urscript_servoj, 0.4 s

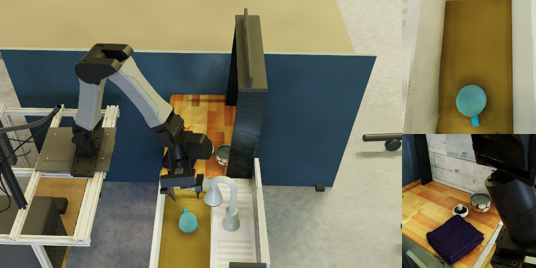R joints -19 106 53 -20 24 67, 316 -141 95, 12 -47 -88, -99 -4 -12, 67. Camera 379 -948 1184, -2 70 -71, 100 3 0
servoj([-0.3313, 1.8547, 0.9324, -0.3542, 0.4139, 1.1672])
rq_move(25)

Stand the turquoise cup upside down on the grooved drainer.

servoj([-0.1650, 1.9423, 0.9478, -0.3770, 0.8185, 1.3270])
rq_move(24)
